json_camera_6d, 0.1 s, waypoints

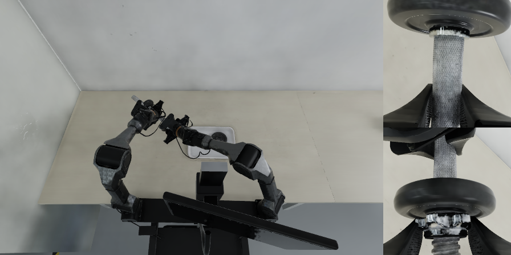R -102 -5 1038, -42 -19 89, 63 -77 14, 45. L -182 -66 1070, 7 -10 99, 54 -83 -12, 24. Camera 1046, 1 -51 -86
{"right": {"position": [-0.102, -0.005, 1.038], "rotation": [-0.652, -0.616, -0.442, 0.629, -0.765, 0.139], "gripper": 0.045}, "left": {"position": [-0.182, -0.066, 1.070], "rotation": [-0.836, -0.548, 0.005, 0.544, -0.830, -0.123], "gripper": 0.024}}

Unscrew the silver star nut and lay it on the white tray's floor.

{"right": {"position": [-0.096, -0.001, 1.035], "rotation": [-0.827, -0.371, -0.422, 0.513, -0.806, -0.296], "gripper": 0.028}, "left": {"position": [-0.182, -0.066, 1.070], "rotation": [-0.838, -0.546, 0.004, 0.541, -0.831, -0.129], "gripper": 0.000}}
